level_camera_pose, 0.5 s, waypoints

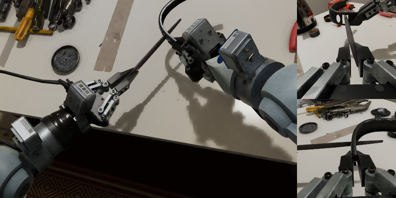R -126 626 397, -65 40 65, 71 -1 71, 8. L -206 623 340, 69 25 68, 66 17 -73, 9. Camera 713, -25 88 40, 96 27 0
R468656349435540565571499571008 L449656335569525568566517427009

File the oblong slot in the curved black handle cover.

R468656349435540565571499571000 L440656331568526569567517427000
